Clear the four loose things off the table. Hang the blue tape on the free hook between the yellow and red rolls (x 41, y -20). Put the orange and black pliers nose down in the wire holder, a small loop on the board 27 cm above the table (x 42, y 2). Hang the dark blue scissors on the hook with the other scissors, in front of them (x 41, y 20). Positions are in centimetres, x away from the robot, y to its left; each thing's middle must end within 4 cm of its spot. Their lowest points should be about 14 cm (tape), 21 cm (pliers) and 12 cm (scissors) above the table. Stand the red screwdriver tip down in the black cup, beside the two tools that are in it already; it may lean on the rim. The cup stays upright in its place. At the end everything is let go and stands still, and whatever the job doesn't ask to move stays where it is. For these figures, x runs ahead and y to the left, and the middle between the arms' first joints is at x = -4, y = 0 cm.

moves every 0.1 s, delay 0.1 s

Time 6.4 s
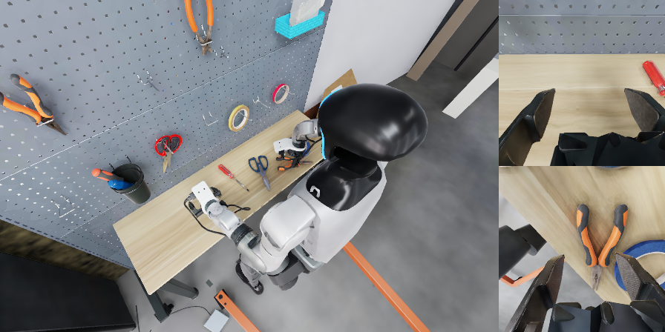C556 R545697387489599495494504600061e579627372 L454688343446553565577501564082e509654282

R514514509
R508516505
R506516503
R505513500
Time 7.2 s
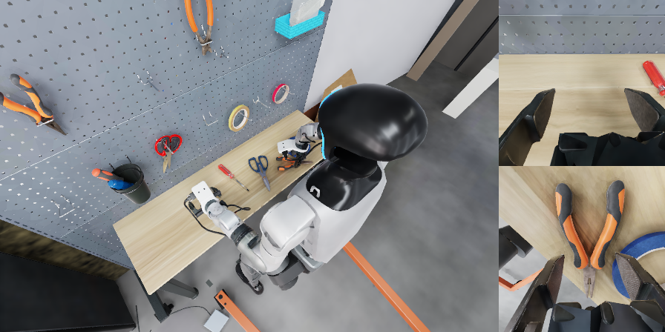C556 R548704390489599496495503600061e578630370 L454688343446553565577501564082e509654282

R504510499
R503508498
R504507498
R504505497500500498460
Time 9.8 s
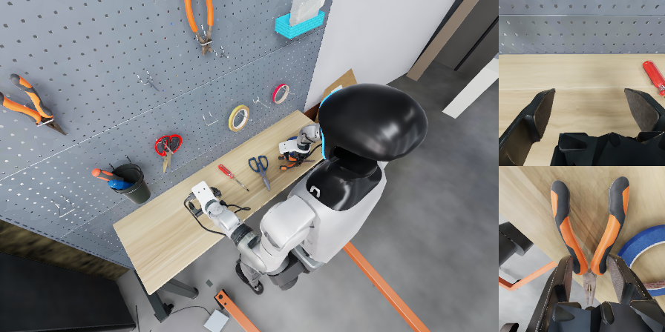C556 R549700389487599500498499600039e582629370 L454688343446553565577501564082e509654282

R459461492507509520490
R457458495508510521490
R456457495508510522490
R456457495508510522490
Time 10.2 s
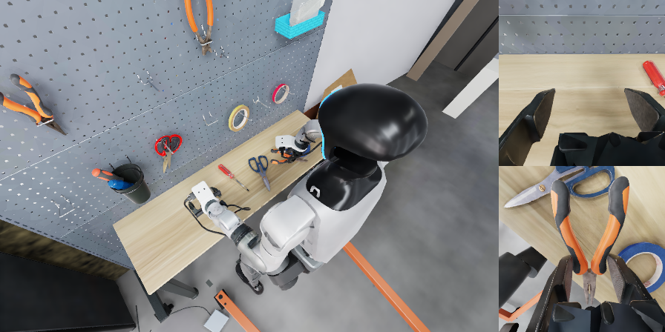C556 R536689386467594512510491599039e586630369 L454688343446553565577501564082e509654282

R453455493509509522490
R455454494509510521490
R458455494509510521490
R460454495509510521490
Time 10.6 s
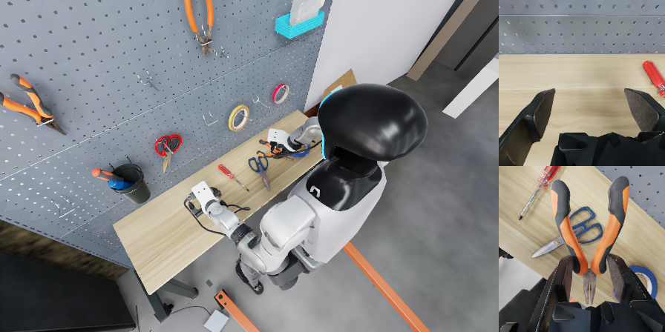C556 R520675383447581525524486596039e583636365 L454688343446553565577501564082e509654282

R460454495510510521490
R460454495509510520490
R460453495509510521490
R461452497510510520490e469505493
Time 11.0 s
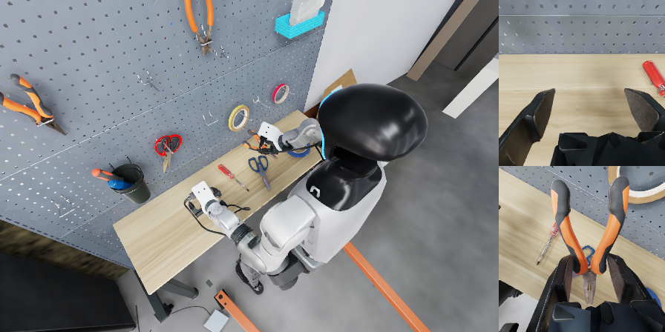C556 R506661381434564540540484590039e573642360 L454688343446553565577501564082e509654282

R462452497510510520490e470501495
R459451496509509521490
R460453496508509521490
R463450502509511521490
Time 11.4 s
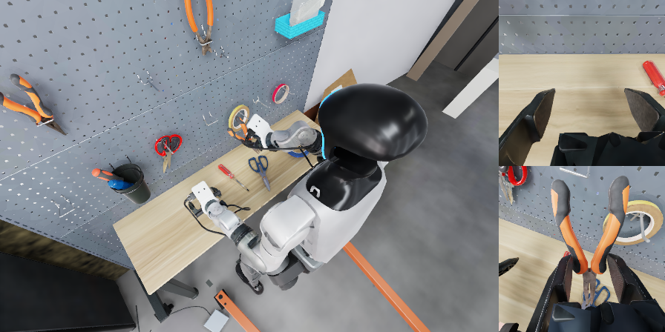C556 R490644380427540556555485582039e560642357 L454688343446553565577501564082e509654282

R464448504509511521490
R464447505509510521490
R467446509510511521490
R468444511509510521490
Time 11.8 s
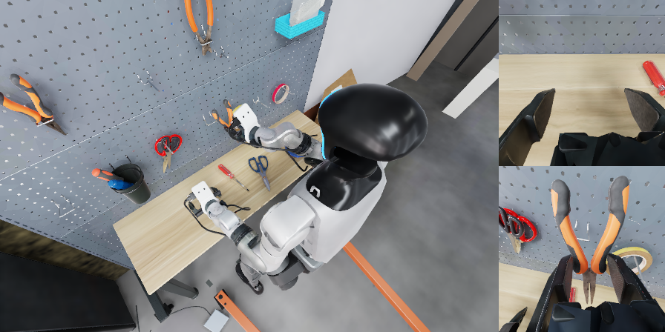C556 R479629382428520567566490574039e550638356 L454688343446553565577501564082e509654282

R472446514509509520490
R475448515508509519490
R482465513505506513490
R487478509503502507490
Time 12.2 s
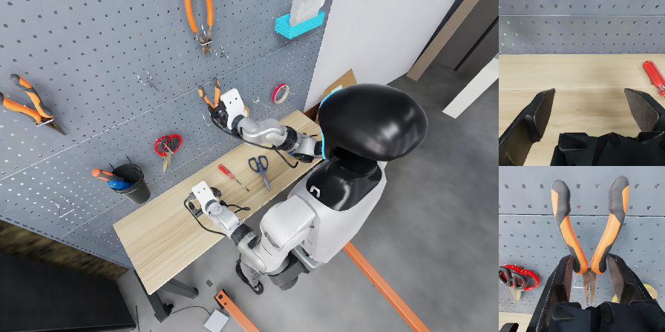C556 R470614387434501575575498566039e542632356 L454688343446553565577501564082e509654282

R491488506502500504490
R492487503502499504490
R492486503502499504490
R492486501502499504490
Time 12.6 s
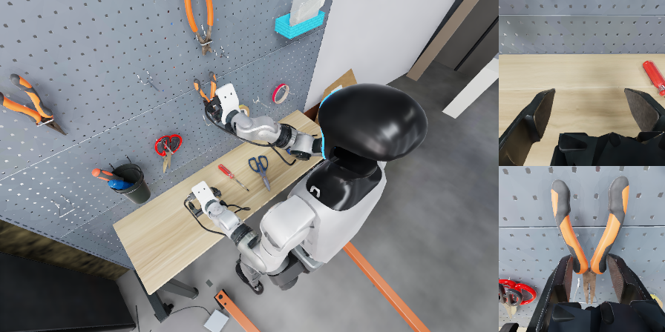C556 R468614391435501576576498565039e539629356 L454688343446553565577501564082e509654282

R492486501502499504490
R494487499502499504490
R496486497502499504490
R497486496502498504490
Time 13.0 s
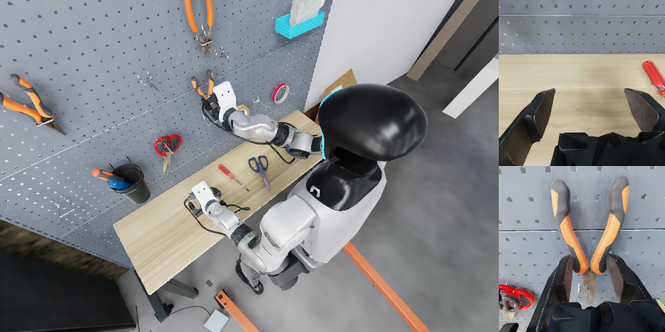C556 R467614392436501577577498564039e538628356 L454688343446553565577501564082e509654282

R497486495502498504490
R497486494502498504490
R497486495502498504490
R497486495502498504490
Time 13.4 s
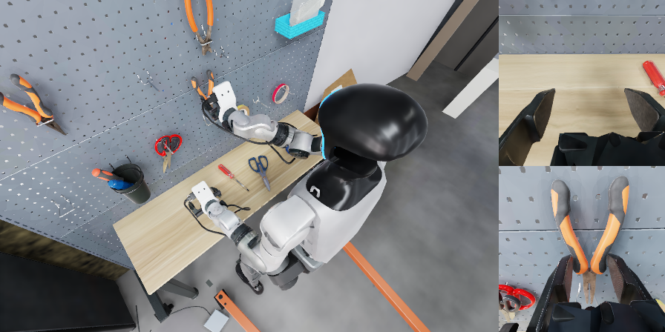C556 R467614392435501576576499565039e538628356 L454688343446553565577501564082e509654282

R497486494503498504490
R497486495503498503490
R497486495503498503490
R497487495502499503490
R498487495502499503490
R498487495502499503490
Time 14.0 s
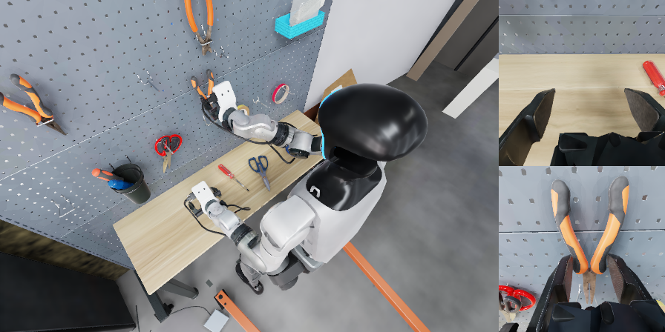C556 R467614392436501576576499564039e538628356 L454688343446553565577501564082e509654282

R498487494502498503490
R497487494503498504490
R497486494503498504490
R497487495502498504490
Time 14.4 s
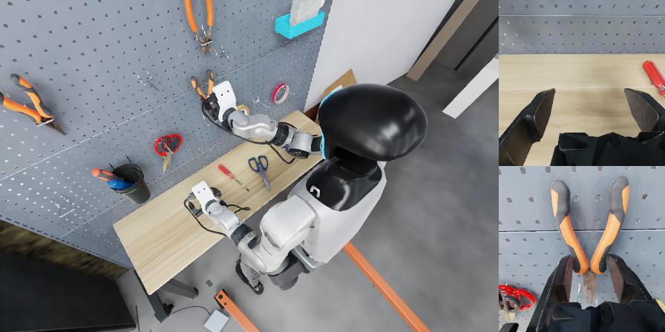C556 R467613392436501577577499564039e538628356 L454688343446553565577501564082e509654282

R498488495502498503490
R498488495502498503490
R494491499503498503490
R490494503504497504490
R491501503504498504490
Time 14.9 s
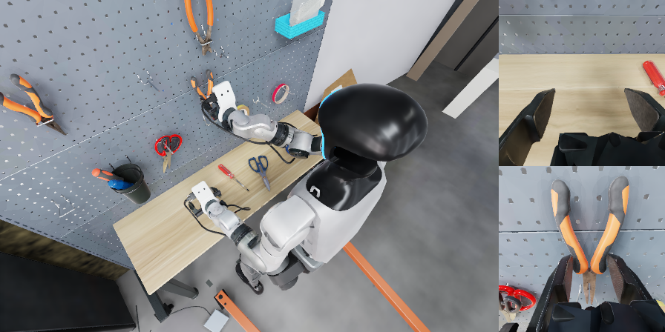C556 R465615394435501576576499565039e538628356 L454688343446553565577501564082e509654282

R494504499504498504490
R496506496503498504490
R496507495503498503490
R496506495503498503490
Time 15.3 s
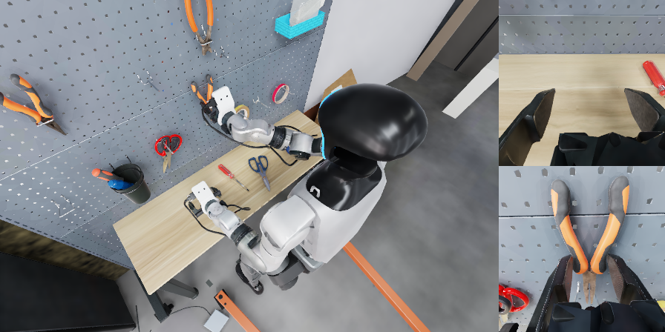C556 R465621395435500576576499565039e539630355 L454688343446553565577501564082e509654282

R496506494503498503490
R496507494502498503490
R495506494502498503490
R495504494503498503490
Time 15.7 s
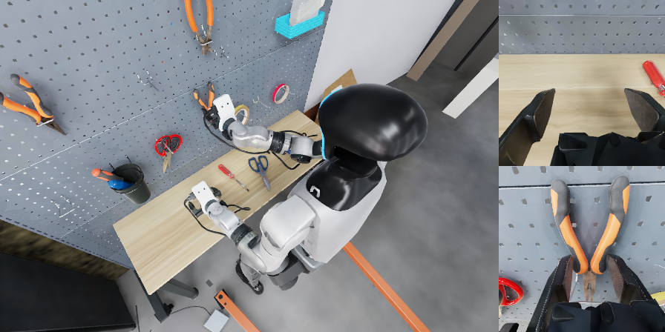C556 R465628395435500576576499565039e540632354 L454688343446553565577501564082e509654282

R495502494503498503490
R496501494503498503490
R495496494503497504490
R495494494503497504490
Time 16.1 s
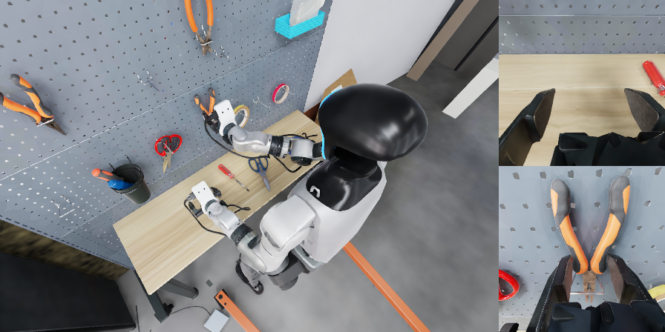C556 R465632395435500576576498565039e540633353 L454688343446553565577501564082e509654282

R495494493502498504490
R495496493502498503490
R495497494502498503490
R495495494503498503490
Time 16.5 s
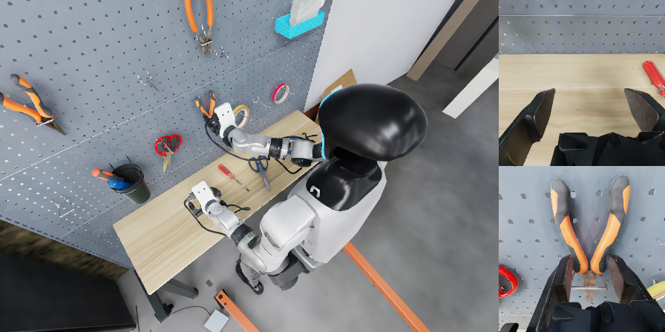C556 R465634395436500576576499564039e540633352 L454688343446553565577501564082e509654282

R495493493503497503490
R495493493502497502490
R495493493502497502490
R495493493501497502490
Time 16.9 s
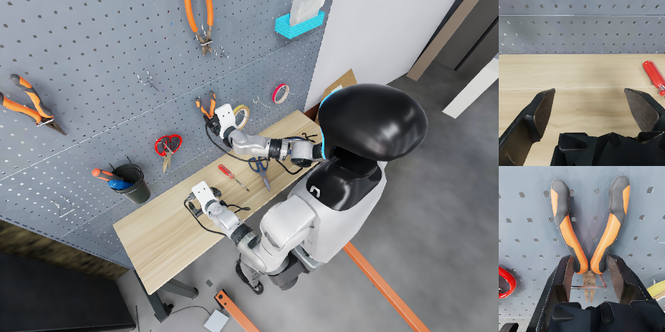C556 R465634395436498577577499564039e540633352 L454688343446553565577501564082e509654282

R495493493501497502490
R495493493502497501490
R495493493501497501490
R495493493501497501490
R495493493501497502490
R495493493501497502490
R495493493501497502490
R495493493501497502490
R495493493501497502490
R493493492501497502490
R491493490501498502490
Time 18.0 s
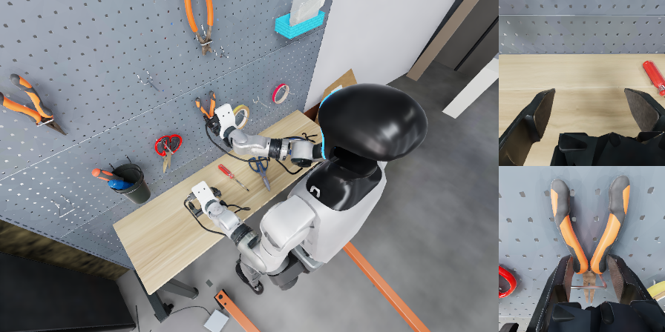C556 R465634394435498576576499565039e539633352 L454688343446553565577501564082e509654282

R493494493
R494494494
R495494495502497501490
R497494497
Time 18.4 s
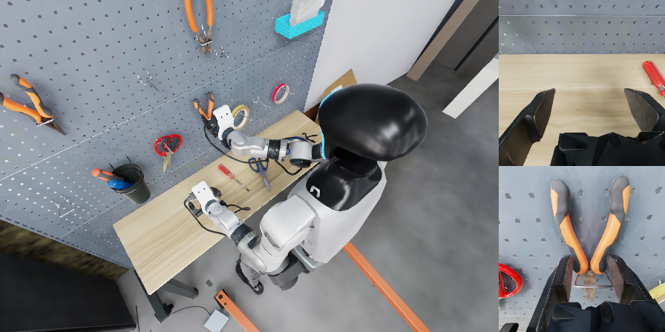C556 R463634393435498576576499565039e539633351 L454688343446553565577501564082e509654282

R498493498
R498493498
R498493498
R498493498
R498493498
R498493498
R498494498
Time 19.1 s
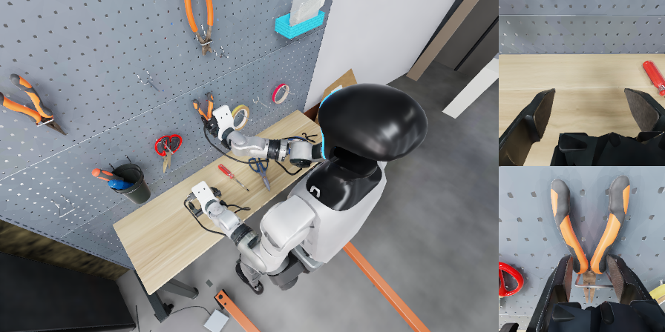C556 R463634393434498575575498566039e539633351 L454688343446553565577501564082e509654282

R498494498
R498495498
R498495498
R498495499
R498495498
R498495498
R498495498
R498495498
R498495498
R498495499
R498496499
R498497499
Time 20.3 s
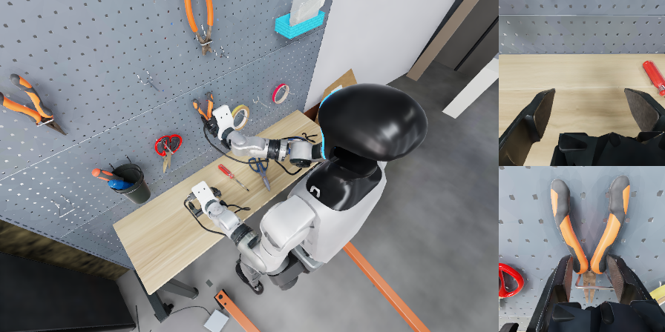C556 R463633393434497575575498566039e539633351 L454688343446553565577501564082e509654282

R499497499
R499497499
R499497498
R499498498
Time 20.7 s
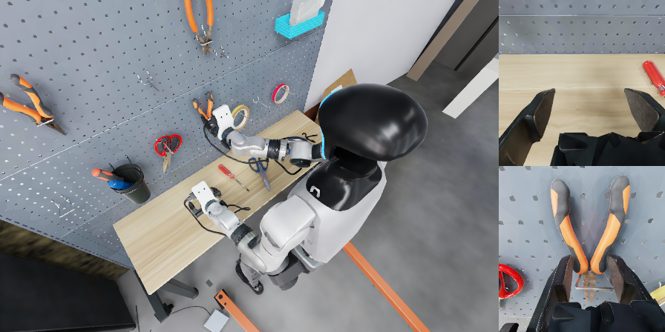C556 R463633393434497575575498566039e539633351 L454688343446553565577501564082e509654282

R499498499
R499499499
R499499499
R499499499
R499499499
R499499499
R499499499
R499499499
R499499499
R499499499
R501501502
R503503505
R503503505
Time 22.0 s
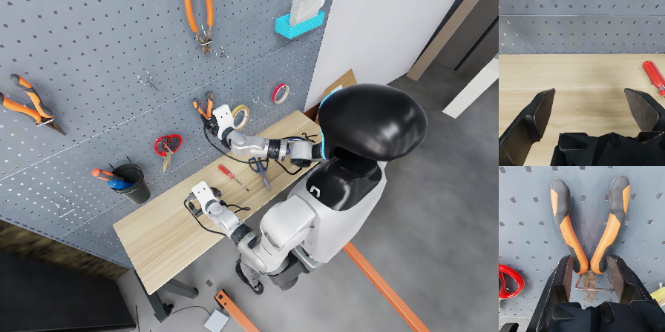C556 R463633393433496574574499567039e539633351 L454688343446553565577501564082e509654282

R503504504
R503504503499502499539
R503504503499502499539
R504505504499503499533
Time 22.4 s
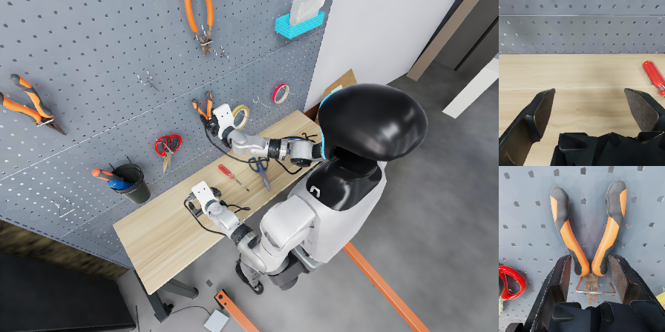C556 R462631393432494573573500568063e539633352 L454688343446553565577501564082e509654282

R505509506498503497513
R505509506498503497500
R505510506498503496500
R505510506498503497500
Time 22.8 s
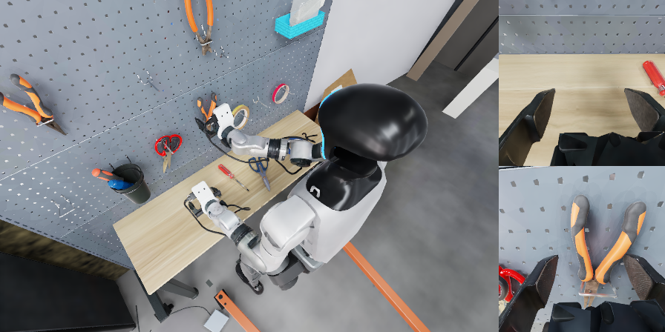C556 R462631392432493573573500568076e539633351 L454688343446553565577501564082e509654282

R505510506498503497500
R513509496498504497500
R520508485498504497500
R529511479497503495469
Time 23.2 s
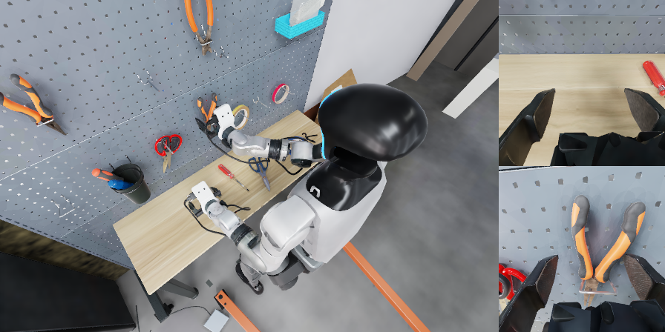C556 R465631390432493573573501568076e542635351 L454688343446553565577501564082e509654282

R534513480496502493469
R529514488496503493481
R528522498492502491492
R530531507489502487494
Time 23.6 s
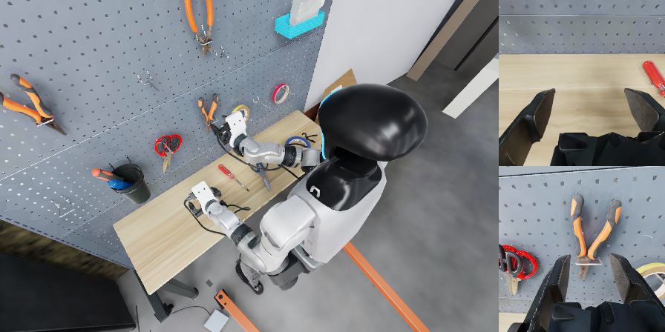C556 R473632383432497573573500569043e550642351 L454688343446553565577501564082e509654282

R532536511487503486500
R533535511486503486500
R535537512486503486500
R536537513486503485500
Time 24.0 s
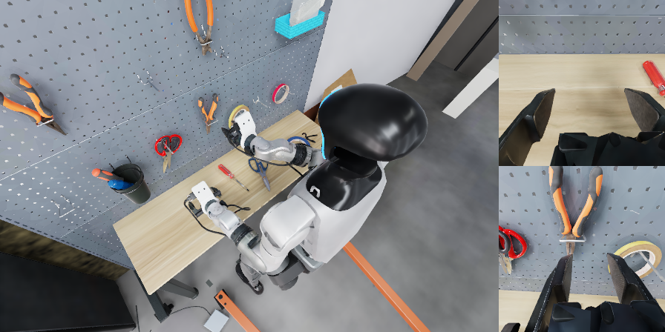C556 R483641387433516572573500568040e557645352 L454688343446553565577501564082e509654282

R537537513486502485500
R538537512486502485500
R538537512486502485500
R537537510486502486505
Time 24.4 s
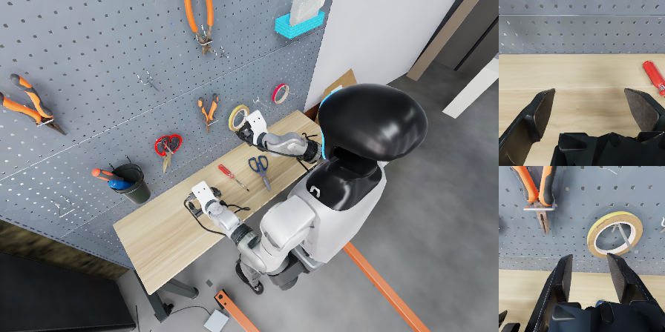C556 R494650390436534569573500568040e565646354 L454688343446553565577501564082e509654282

R539538511486502485505
R539537510486502485500
R539536510486502486500
R540537509485502485500
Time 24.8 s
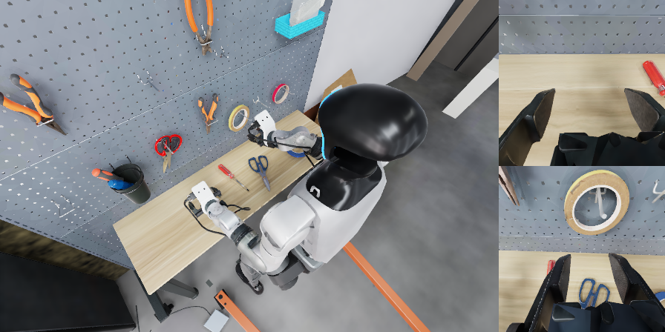C556 R504659394441550563573500568044e571646355 L454688343446553565577501564082e509654282

R540536509486502485500
R541538509485502485500
R543539509485502485500
R543537509485502485500
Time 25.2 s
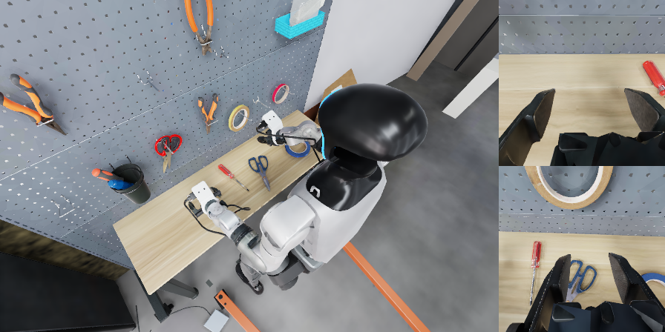C556 R514668397448565555573500569044e576644358 L454688343446553565577501564082e509654282

R543536508485502485500
R545537507485502485500
R544535508486502485500
R544535507485502485500
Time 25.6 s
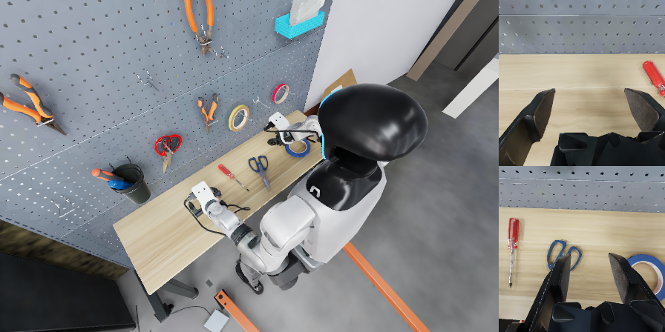C556 R526678400458580543572500569044e580640361 L454688343446553565577501564082e509654282

R544534507485502485500
R544533507487503485500
R536524505491503489500
R533522503492503490500
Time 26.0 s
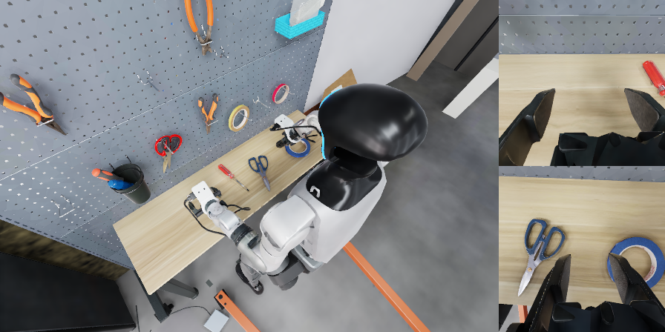C556 R534686402466588533571502570044e581637364 L454688343446553565577501564082e509654282

R531519504493503490500
R530517506493504490500
R529516504494504491500
R527514504495504492500
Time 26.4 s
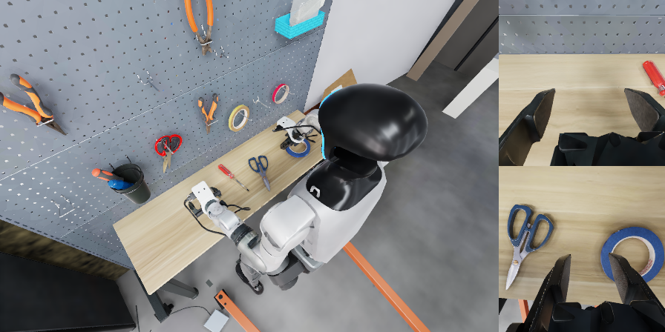C556 R538690403471592527571502570044e581635366 L454688343446553565577501564082e509654282

R526512503496504493500
R525511503496504493500
R524510503496504493500
R523510503496504493500
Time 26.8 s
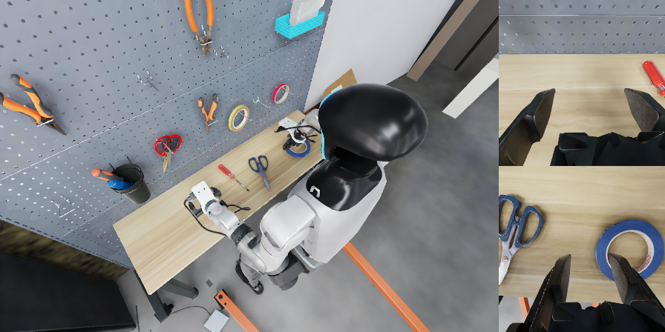C556 R541692404474594524571502570044e580634367 L454688343446553565577501564082e509654282

R524509503496504493500
R522507502497505494500
R520505502498505495500
R518505501499504496500
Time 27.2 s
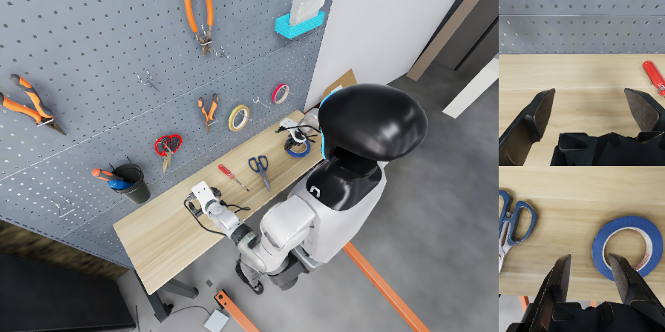C556 R542694404476595522571502570044e579633368 L454688343446553565577501564082e509654282

R517504501499504496500
R517504501499504495500
R518505500498504495500
R518505500498504495500
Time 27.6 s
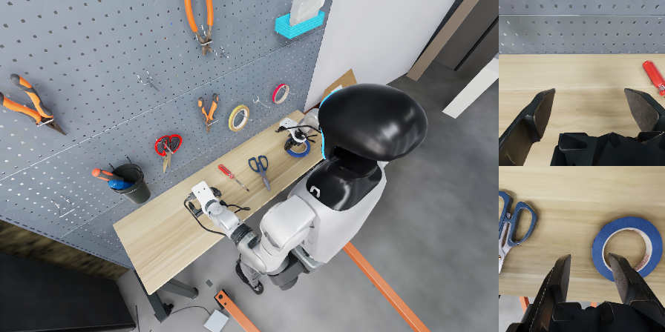C556 R542694404475594522571502571044e579633368 L454688343446553565577501564082e509654282

R517505500498505495500
R517504501499505495500
R517504500499505496500
R516503500498504496500
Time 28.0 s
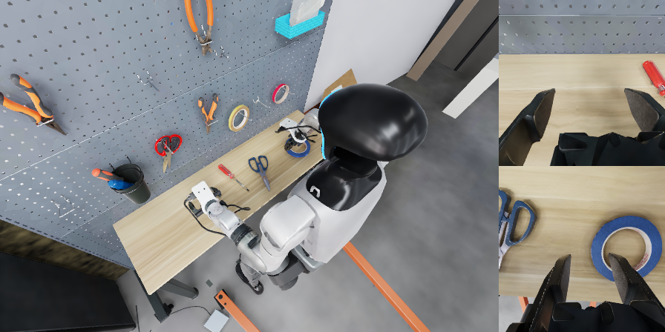C556 R543694405476594523571501570044e579633368 L454688343446553565577501564082e509654282

R516504499498504496500
R517504500498504496500
R517505499498504496500
R517505499498504496500
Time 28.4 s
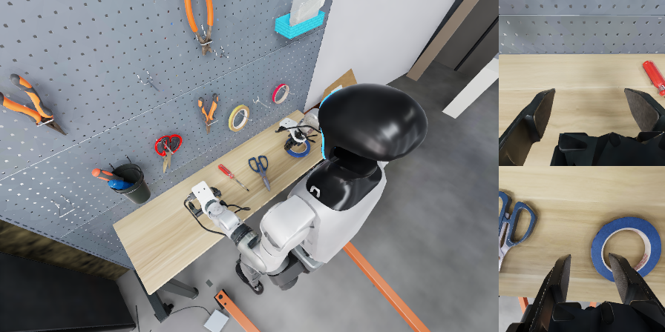C556 R542693405476594522571502570044e579633368 L454688343446553565577501564082e509654282

R518505500498504496500
R517505500498504496500
R518505500498505495500
R518505500498505495500
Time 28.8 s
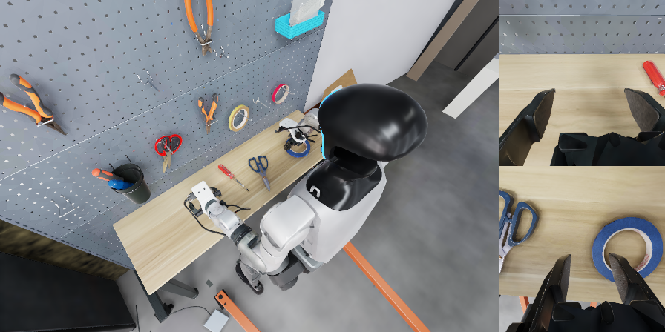C556 R542694404475594522571502571044e579633368 L454688343446553565577501564082e509654282

R517504500498505495500
R517504499498504496500
R517504499498504496500
R516504500498504496500
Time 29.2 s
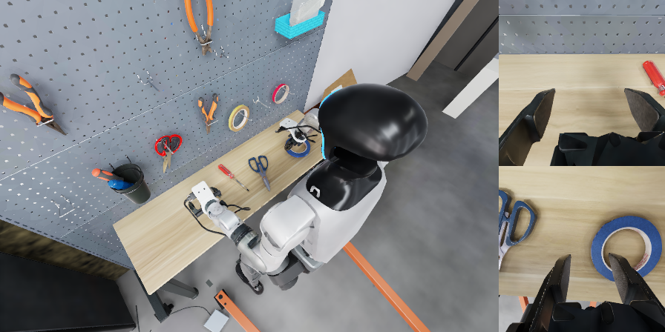C556 R543694404476594522571502571044e579633368 L454688343446553565577501564082e509654282

R516504500498505496500
R521514500497506494500
R525522501497507493500
R526522501497507493500
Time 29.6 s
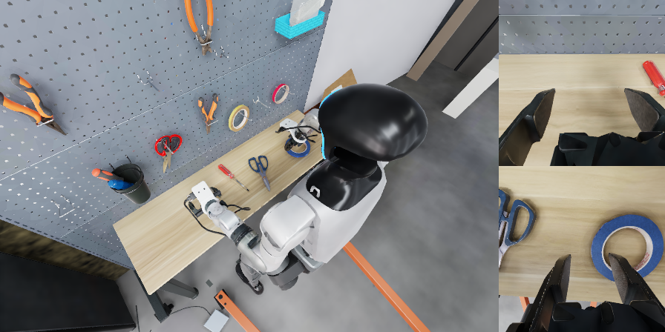C556 R544697404478595521572502569044e578634368 L454688343446553565577501564082e509654282

R522520502498506494500
R518518502498505494500
R517518503498504495500
R519514502499504495500
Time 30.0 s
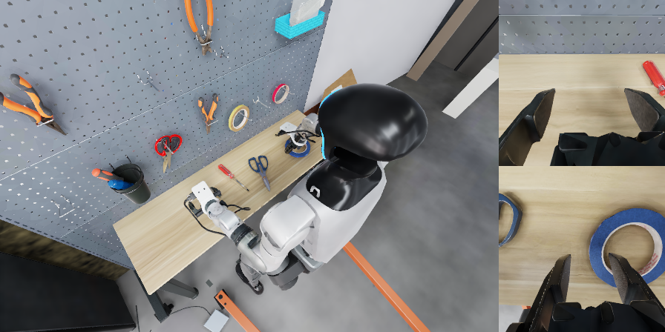C556 R544701405478595520573502569044e575634368 L454688343446553565577501564082e509654282

R520513501499505495500
R517512501498505495500
R518513500498505494500
R520512501499505494500
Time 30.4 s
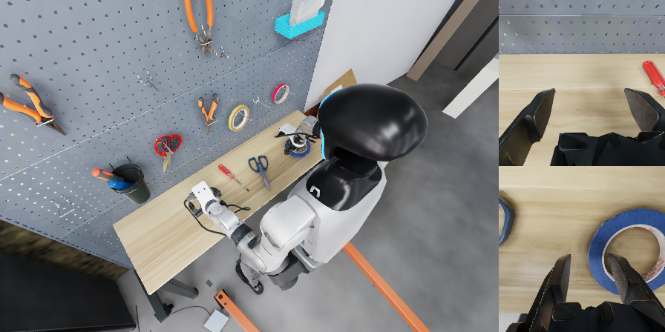C556 R544704406479596521573501568044e572635368 L454688343446553565577501564082e509654282

R519512501499504495500
R518510500498504495500
R520509500498505495500
R519508499498505495460
